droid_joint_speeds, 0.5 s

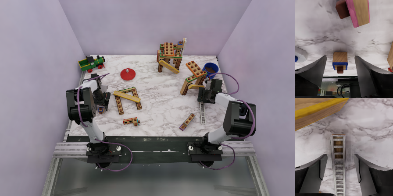R joints -9 88 42 -10 -3 -2, 327 -353 32, 55 -5 -84, -11 -99 -1, 65. L joints 8 104 63 -49 0 13, 269 356 19, 0 0 -100, -6 -100 0, 67. Camera -161 69 939, 48 -3 -87, -1 -100 2

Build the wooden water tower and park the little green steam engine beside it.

[0.00, 0.00, 0.00, 0.01, 0.00, 0.00, 0.29, 0.00, 0.00, 0.00, 0.00, 0.00, 0.00, 0.29]
